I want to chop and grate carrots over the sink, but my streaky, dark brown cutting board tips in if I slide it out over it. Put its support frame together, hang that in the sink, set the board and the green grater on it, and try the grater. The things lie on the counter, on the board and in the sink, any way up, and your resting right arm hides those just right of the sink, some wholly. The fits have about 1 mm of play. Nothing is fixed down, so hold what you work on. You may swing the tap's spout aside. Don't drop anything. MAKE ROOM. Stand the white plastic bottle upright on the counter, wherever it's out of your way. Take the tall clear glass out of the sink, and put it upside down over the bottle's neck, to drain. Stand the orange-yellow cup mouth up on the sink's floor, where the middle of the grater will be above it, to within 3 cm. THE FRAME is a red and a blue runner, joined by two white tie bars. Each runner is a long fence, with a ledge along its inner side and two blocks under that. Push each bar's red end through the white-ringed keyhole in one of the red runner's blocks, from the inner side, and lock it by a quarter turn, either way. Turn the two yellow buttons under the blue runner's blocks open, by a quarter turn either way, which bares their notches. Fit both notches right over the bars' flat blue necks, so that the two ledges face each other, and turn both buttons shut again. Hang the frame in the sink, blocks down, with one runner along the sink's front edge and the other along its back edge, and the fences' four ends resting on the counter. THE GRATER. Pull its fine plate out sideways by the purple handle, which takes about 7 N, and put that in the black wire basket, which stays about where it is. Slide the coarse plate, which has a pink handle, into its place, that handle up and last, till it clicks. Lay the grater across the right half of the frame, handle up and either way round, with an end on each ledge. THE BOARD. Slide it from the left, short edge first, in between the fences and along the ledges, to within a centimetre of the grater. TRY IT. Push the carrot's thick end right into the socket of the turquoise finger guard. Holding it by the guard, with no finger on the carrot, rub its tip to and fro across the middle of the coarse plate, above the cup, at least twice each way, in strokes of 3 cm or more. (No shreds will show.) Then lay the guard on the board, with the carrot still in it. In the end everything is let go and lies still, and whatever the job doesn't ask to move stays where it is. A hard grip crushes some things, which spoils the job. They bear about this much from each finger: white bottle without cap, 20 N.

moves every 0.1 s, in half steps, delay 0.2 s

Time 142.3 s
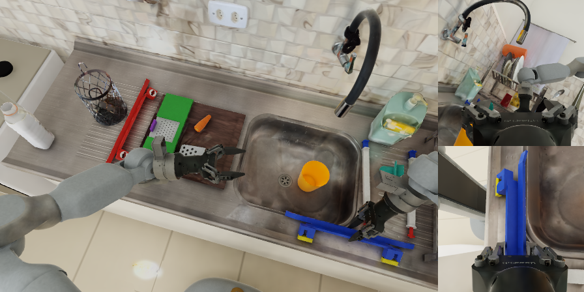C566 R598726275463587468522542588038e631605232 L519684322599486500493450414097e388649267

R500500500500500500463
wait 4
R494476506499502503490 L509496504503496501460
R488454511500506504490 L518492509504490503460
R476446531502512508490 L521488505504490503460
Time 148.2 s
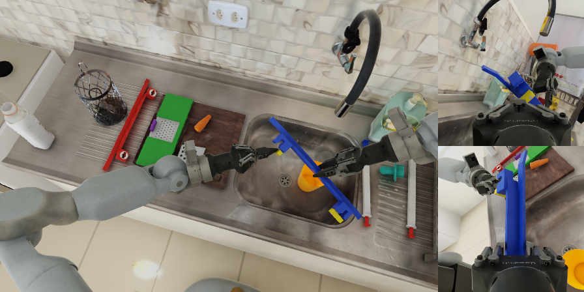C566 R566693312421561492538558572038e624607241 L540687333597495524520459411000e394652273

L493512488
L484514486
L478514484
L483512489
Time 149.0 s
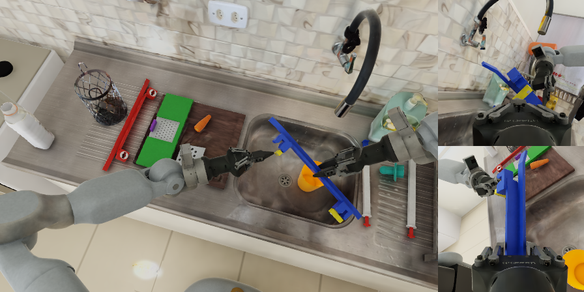C566 R566693312421561492538558572038e624607241 L537688331597496523520459411000e392652271

L486508496
L490506498
L496506497
L496506497
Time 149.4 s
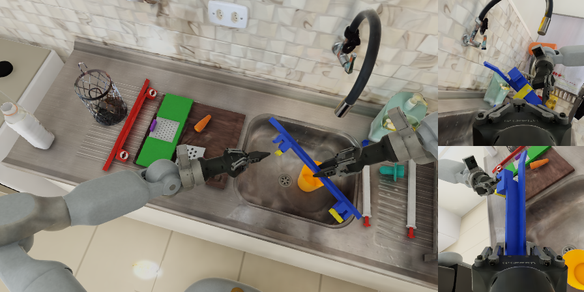C566 R566693312421561492538558572038e624607241 L535689331597496524520459411000e391651269

L496506497
L497506499
L497506499
L498504501
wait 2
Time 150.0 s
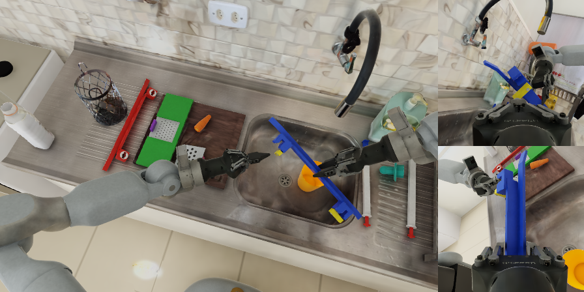C566 R566693312421561492538558572038e624607241 L535689330597496524520459411000e391651269

hold
L507506474503502501500
L512512446504504503500
L525514428502508504500
L535510429502510504500
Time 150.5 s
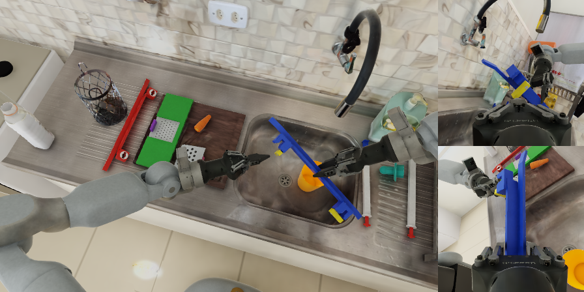C566 R566693312421561492538558572038e624607241 L535690329597496523520460410000e390651269

L539510432501512502500
L527506452498508501500
L532508458497508504500e506518503
L544510450497510504500e514524509
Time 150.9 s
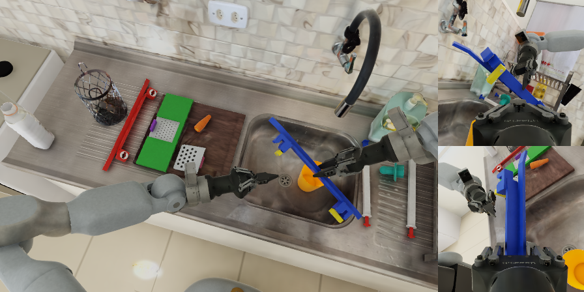C566 R566693312421561492538558572038e624607241 L541693315599499517515462409000e391652269

L552506441495512503500
L536502461496508502500
L538502464496508502500
L550506458496510505500
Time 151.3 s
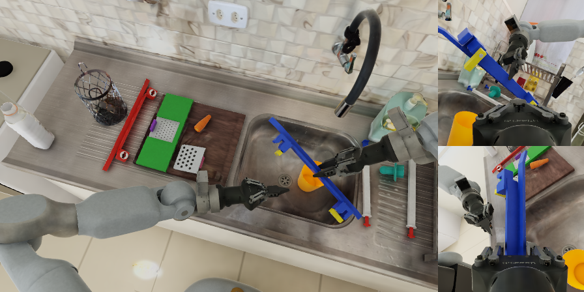C566 R566693312421561492538558572038e624607241 L548696307599502511511460409000e393655271

L560506446494514506500
L538502464496508502500e520522512
L540504468499506503500e522528511
L551508464497508504500
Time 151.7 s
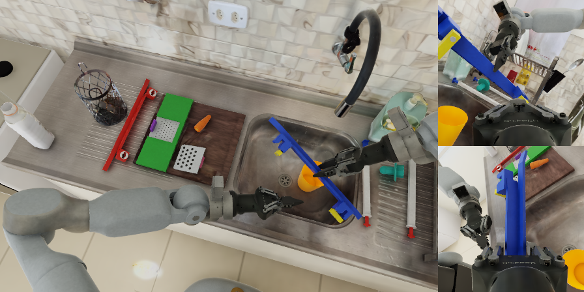C566 R566693312421561492538558572038e624607241 L557697298600505505506457410000e398658275

L559500458499510503500
L541502471499508503500
L534502480
L531506486503504501500
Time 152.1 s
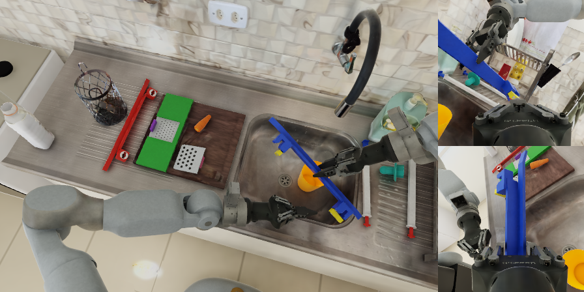C566 R566693312421561492538558572038e624607241 L567699291600508499502456410000e404663279

L528506485
L523506492502502504500e516518505
L519504492e513516502
L515498494
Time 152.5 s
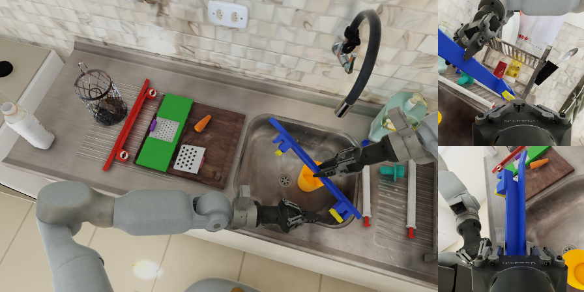C566 R566693312421561492538558572038e624607241 L572700288600509496500457410000e409665282

L515500494503502501500
L515502494
L513500495
L513500495
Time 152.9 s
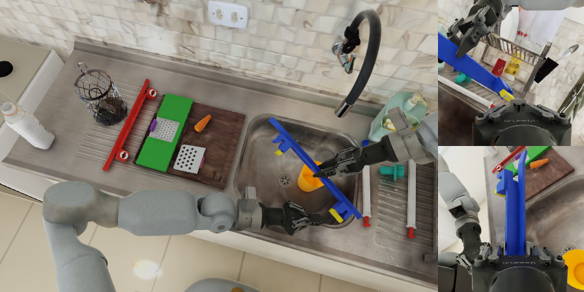C566 R566693312421561492538558572038e624607241 L575701286599510496500458409000e411667283

L509500495
L505500497
hold
hold
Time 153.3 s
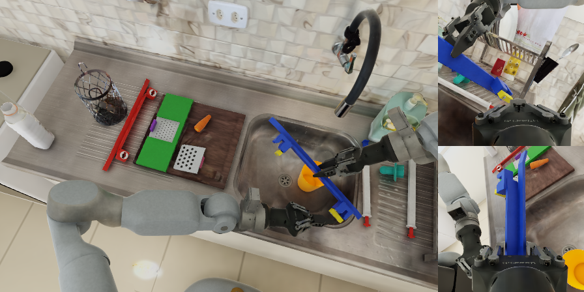C566 R566693312421561492538558572038e624607241 L577701286599510495500459409000e412668284

hold
L513502500500502500500
L523502501
L530500505
L533498507
L523508510
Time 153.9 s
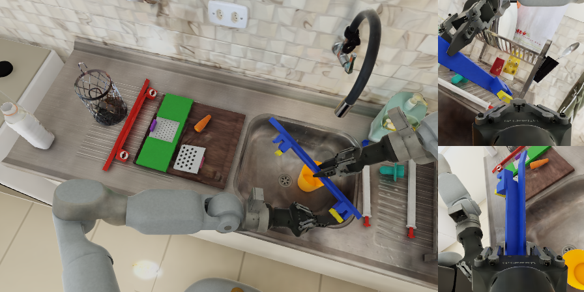C566 R566693312421561492538558572038e624607241 L580702285599510494499458409000e415669285

L510518511
L503522510
L503518505
L504516507e503516494
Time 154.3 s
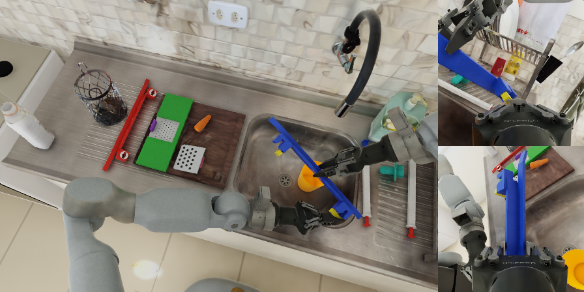C566 R566693312421561492538558572038e624607241 L584703287599510495499459409000e419670286

L504514507e503518494
L501516511
L500514513
L496514518
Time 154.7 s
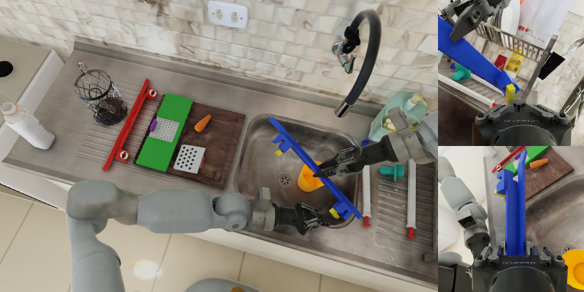C566 R566693312421561493538558572038e624607241 L584707287599510494499459409000e420673285

L495514521
L490512523
L487510527
L491504521
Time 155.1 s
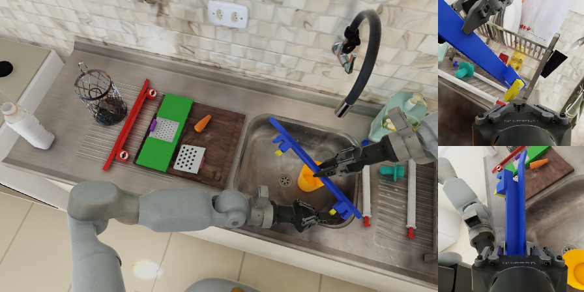C566 R566693312421561493538558572038e624607241 L584710289599510494499459409000e420674285

L496500514
L490498503
L484500499
L484502495
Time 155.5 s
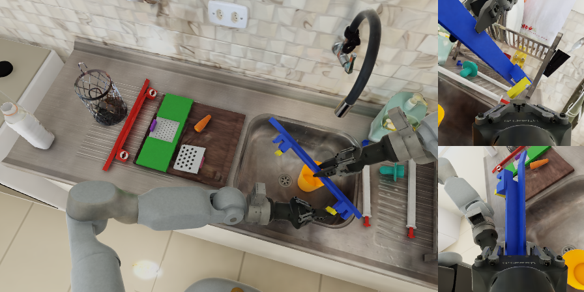C566 R566693312421561492538558572038e624607241 L582711292599510494499459409000e419674285

L488502490
L488502490
L488502490
L488502490
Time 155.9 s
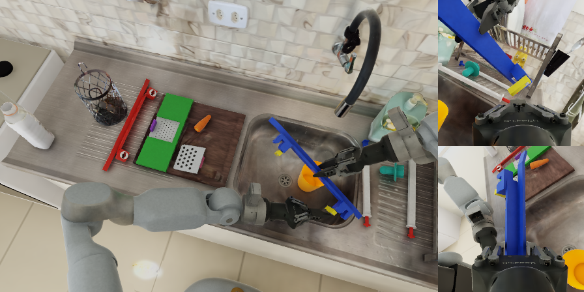C566 R566693312421561492538558572038e624607241 L579712292599510495500459409000e417673284

L491502491e490506489
L494500494e494508492
hold
hold
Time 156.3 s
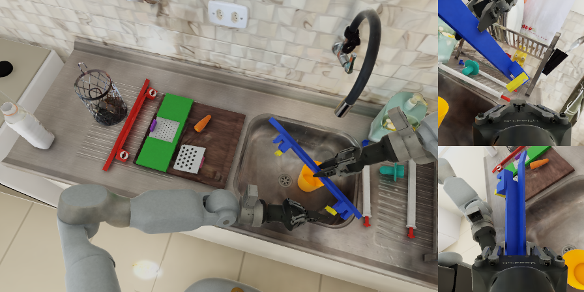C566 R566693312421561492538558572038e624607241 L577712291599510495500459409000e415673283

hold
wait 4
L474500511502496504540
L447498524501492506540
L434494533499490507540
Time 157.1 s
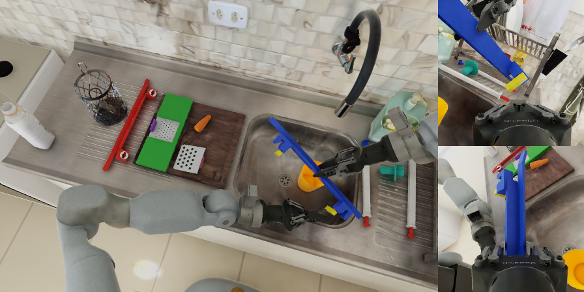C566 R566693312421561492538558572038e624607241 L576712291599510495500459409003e413673282

L436490529497490506526
L436490529497490506513e445480461
L457494518499494503506e464492469
L456494519499492503500
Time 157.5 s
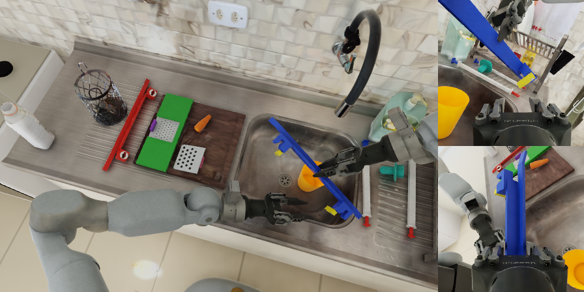C566 R566693312421561492538558572038e624607241 L563712297599516502508458410048e403667277

Re491490505 L445494524498490505500
Re489488506 L434494533497490508500
L457494521498494505500
R499498498 L456492523498492505500e471484470
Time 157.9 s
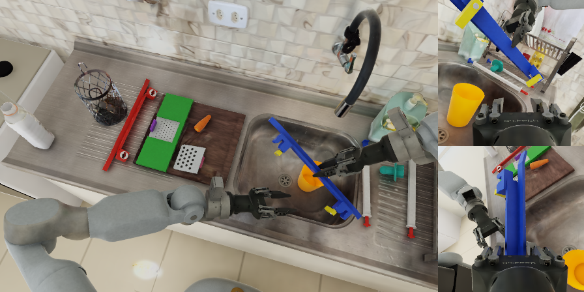C566 R566693312421561492538558572038e624606242 L551712302598520508516457411051e395663270

R496500497502500499490 L445494524498490505500e466480461
R495502496503500496490 L434494533498488505500
R495502496 L457496521497494504500
R498502496504500498490 L457496521497494504500
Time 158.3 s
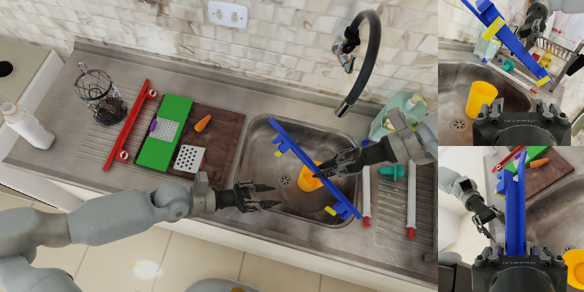C566 R566693312421561493538558572038e623606242 L542711307596524513522457412051e389659264

R498504496505500497490 L444494527497490506500
R497502495 L433494535497488508500
R495500496501500497490 L458492522499492503500
R493504495506498494490e493480495 L455494522497492504500
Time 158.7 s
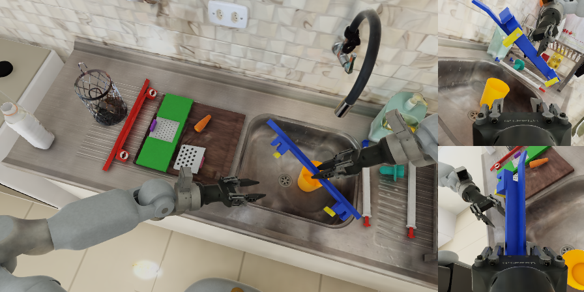C566 R565694311423563494539555574038e624604240 L530711311594528518529456415051e383653258

R491506491509498491490 L443496525496492505500
R486508487509498491490 L433494535497490506500
R490504489504498495490 L455496526498492505500
R492506489506498494490 L453496527498492505500
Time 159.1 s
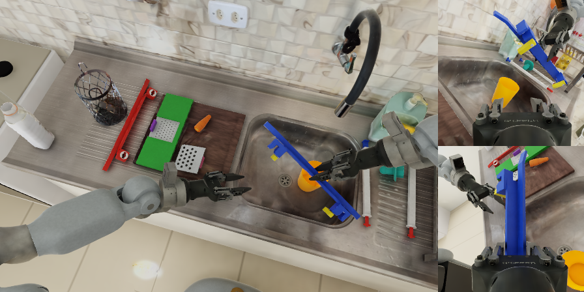C566 R564694310425566496541550576038e623601239 L520710316592531522535455418051e379647252

R490508489511498490490 L442496528498490505500
R483506484511498490490 L431494536499488507500
R486504487508498494490 L454496524498492505500
R485508485511496490490 L453494527497492504500
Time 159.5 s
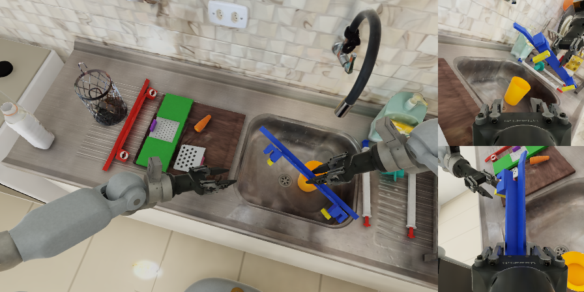C566 R562696309430571500543542580038e624597236 L507709322589536528543455422051e376641246

R483512484515496485490 L442494528496490505500
R474510477515496485490 L427496538497486508500
R481506481511498492490 L452496525498490505500
R481506481511496492490 L452496525497492504500
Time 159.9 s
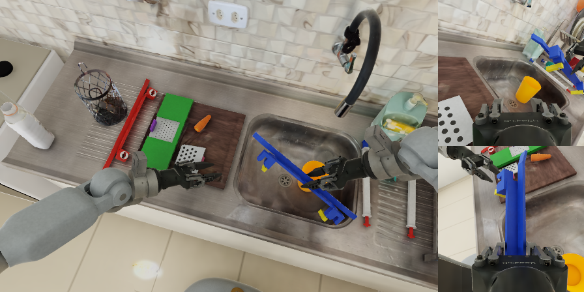C566 R559698307436576504544533584038e623593233 L497709326586540532549455425051e375637241

R482510483515496485490 L442494528497490504500
R474512477517496484490 L427494538497486508500e497466481
R480508479511496490490 L450496526498490505500e500472491
R482510478511496490490 L452498525498492505500
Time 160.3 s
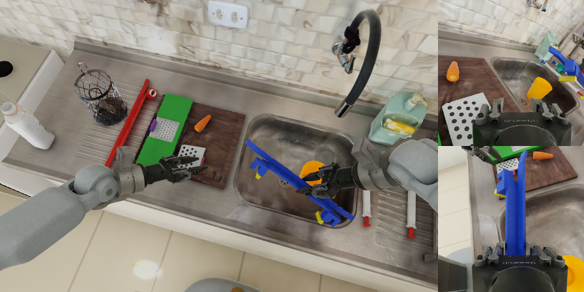C566 R556700304444582513545518587038e623589228 L484708331581545538557455431051e374633236

R481510485515498485490 L440500527497490506500
R473510474515496485490 L427496537497486506500
R480508479511496490490 L450496526497490504500
R483510480511496490490 L450498524498490505500
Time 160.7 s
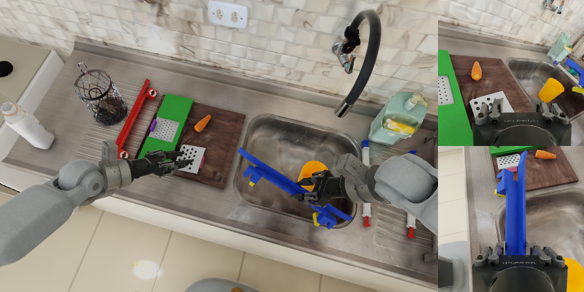C566 R553702302450585519545506589038e622586226 L474708335577548541562456435051e373628234

R482512483515496485490 L441498529497490506500
R475514475516496483490 L427498537497486506500
R482512478510496488490 L450496529500490504500e503482496
R482512478510496488490 L448500525498490505500e504482498
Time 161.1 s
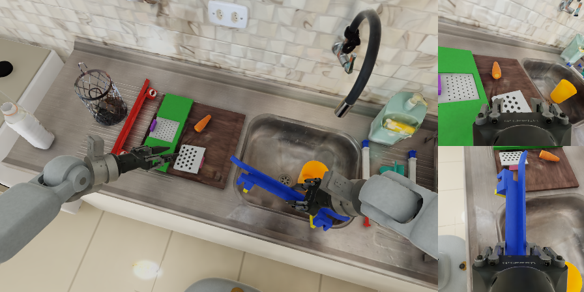C566 R549703299458586527542493590038e620582224 L463708340572553545568457441051e373626231

R483512484515498485490 L440504527497488506500
R474514473515496485490 L426504535495486507500
R483512477511496490490 L448502525497490504500
R484512479510496488490 L449504527498488505500
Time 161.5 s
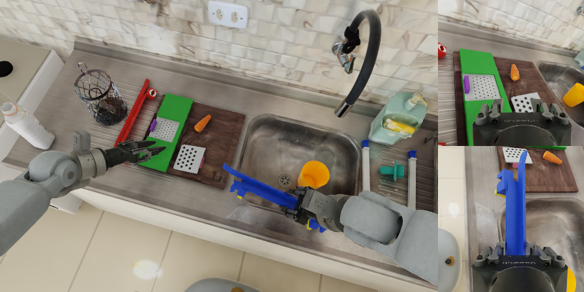C566 R545705296467587536539477589038e615579226 L450708346566557549575459448051e374623230

R484512483515498485490 L441510529497486506500
R477516474514496484490 L427512534497484506500
R485514476508496489490e461488521 L446508526498488505500
R484516479510496488490 L450512524497488506500
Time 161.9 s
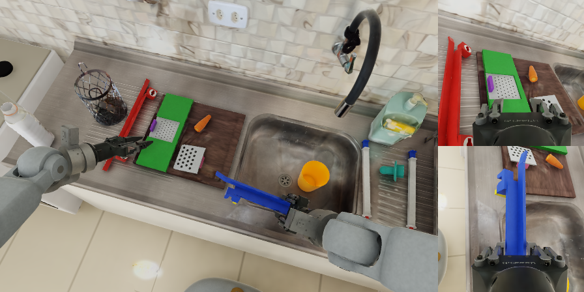C566 R542707294473586544535466588038e611577228 L440710350560560553580461454051e374622230

R485514485515498485490 L442518528497486506500e504494512
R480520475512496485490 L437520531497486506500e503496514
R485518476510498488490 L450516522498490505500
R491520482506498490490e486524537 L463514520499490503500
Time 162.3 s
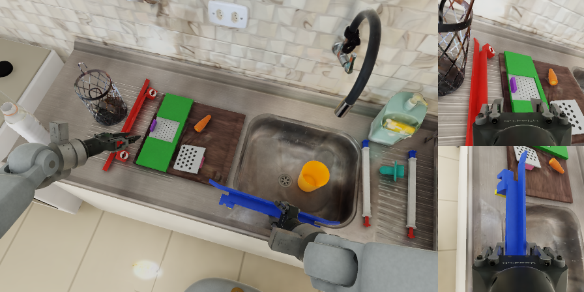C566 R538709291481583552528454584038e602576234 L427713356552564557586464463051e374622231

R495522487505498493490e497530538 L470516516499490503500
R494522489504500495490 L473516512497492504500
R496520488 L476514510496494502500
R497516490501500497490 L482512509
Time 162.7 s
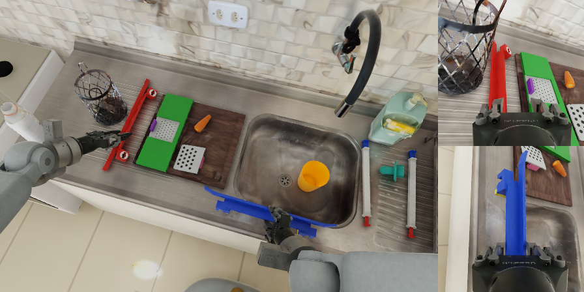C566 R535711289484581557524447581038e598578241 L420715359546566559589466469051e374622232

R501512493503500496490e503522519 L485508510500496500500
R502512495e508524519 L488508507
R501514493499500498490 L489508506501496502500
R503510496501500497490 L489510506
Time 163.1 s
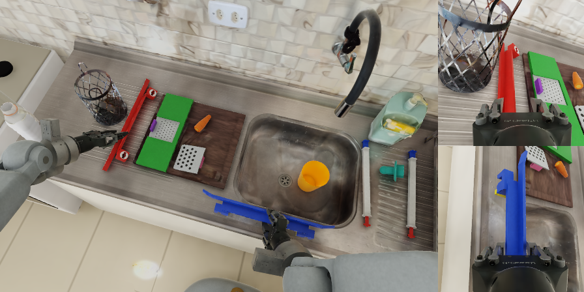C566 R534713287486580559522444580038e596582245 L416717360544567560590466472051e374623233

R503510496503502496490 L491508505498496501500
R502510495e499516514 L493508504
R502508495e506514508 L496504502
R505506497
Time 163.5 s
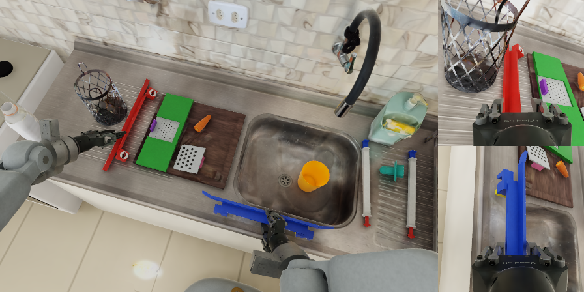C566 R534715287487579560521443579038e595584247 L414718361542568560591467474051e374624233

R506504499
R505504497
R505504497
R505504497
R504504500
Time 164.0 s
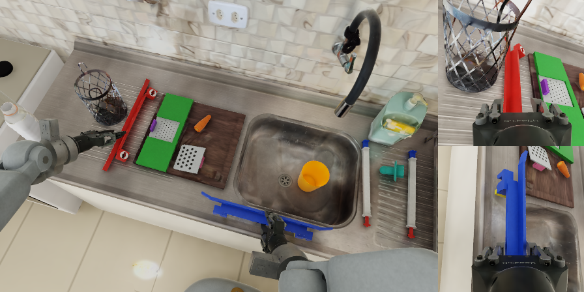C566 R533715287487579560521443579038e596585248 L414718361541568560591467475051e374624233

hold
hold
hold
hold
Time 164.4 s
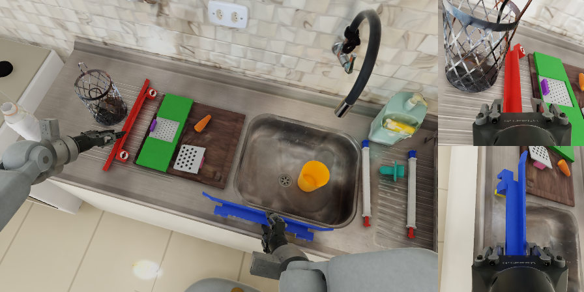C566 R534715286488579560521443579038e596586249 L414718361542568560591467475051e374624234

R500506500
R500510500
R500514500
R501514502500498500490
R501514502e513524511
R503514501e515526512
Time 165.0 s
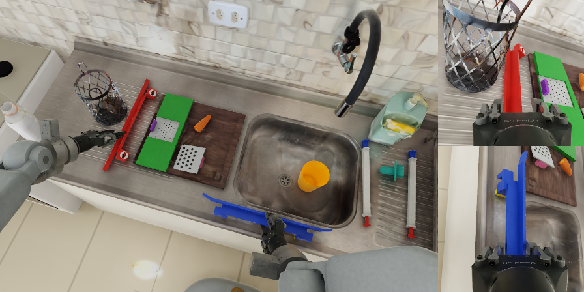C566 R534717286487579560521443580038e595587250 L414718361541568560591467475051e374624234

R500508500
R499504498
R500500500
hold
